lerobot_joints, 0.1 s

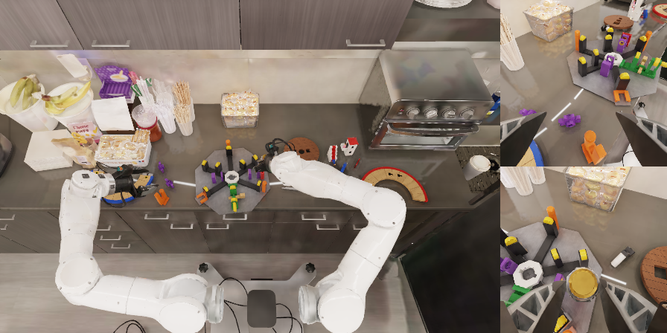R joints -152 58 151 -99 138 27 -35, 558 -23 173, 60 27 -75, 42 -91 0, 30. L joints 127 11 -117 -70 -67 8 -68, 470 422 175, 49 -62 -62, -79 -62 -1, 77. Camera -111 26 1234, 51 1 -86, 1 -100 -1
{"right_j1.pos": -151.7, "right_j2.pos": 57.5, "right_j3.pos": 151.4, "right_j4.pos": -98.8, "right_j5.pos": 137.7, "right_j6.pos": 26.7, "right_j7.pos": -35.0, "right_grip.pos": 38, "left_j1.pos": 127.3, "left_j2.pos": 10.6, "left_j3.pos": -117.0, "left_j4.pos": -69.7, "left_j5.pos": -66.8, "left_j6.pos": 8.0, "left_j7.pos": -67.9, "left_grip.pos": 99}

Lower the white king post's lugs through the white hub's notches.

{"right_j1.pos": -153.4, "right_j2.pos": 62.0, "right_j3.pos": 152.1, "right_j4.pos": -93.6, "right_j5.pos": 134.3, "right_j6.pos": 30.8, "right_j7.pos": -28.5, "right_grip.pos": 0, "left_j1.pos": 127.3, "left_j2.pos": 10.6, "left_j3.pos": -117.0, "left_j4.pos": -69.7, "left_j5.pos": -66.8, "left_j6.pos": 8.0, "left_j7.pos": -67.9, "left_grip.pos": 100}
